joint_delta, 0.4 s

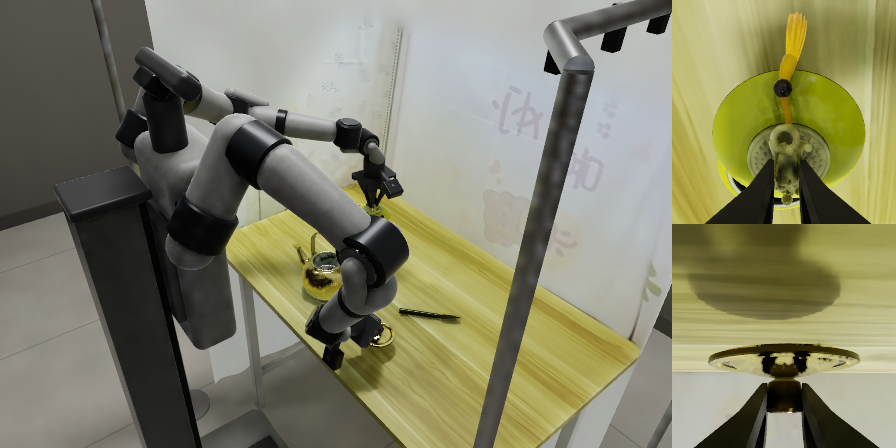R joints -55 57 -121 -108 -107 36 -44, 309 -184 60, 74 5 -67, -6 100 0, 18. L joints -51 27 -55 -83 -27 33 -80, 535 111 156, 1 -1 -100, -99 13 -1, 14. Camera -281 -845 945, 48 67 -56, 81 -59 0

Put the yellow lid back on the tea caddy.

R500500500500500500500482 L514532547568498390512486
